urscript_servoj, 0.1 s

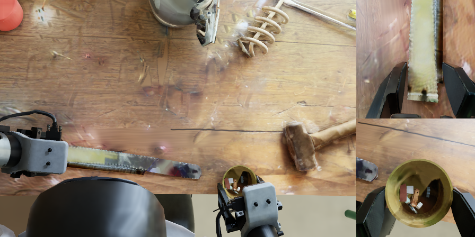R joints 64 -48 -2 -37 31 -4 5, 77 -224 38, 68 16 -72, 22 -97 -1, 60. L joints -35 86 -66 -40 -25 20 -28, 120 95 12, -5 -57 -82, -100 8 1, 39. Camera 147 7 853, 5 -14 -99, 3 -99 15
servoj([1.1121, -0.8297, -0.0344, -0.6392, 0.5459, -0.0749, 0.0832]) # right
rq_move(66) # right
servoj([-0.6045, 1.4928, -1.1460, -0.6924, -0.4397, 0.3555, -0.4954]) # left
rq_move(135) # left

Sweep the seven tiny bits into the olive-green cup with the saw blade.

servoj([1.0836, -0.8366, -0.0383, -0.6476, 0.5608, -0.0432, 0.0644]) # right
rq_move(111) # right
rq_move(144) # left
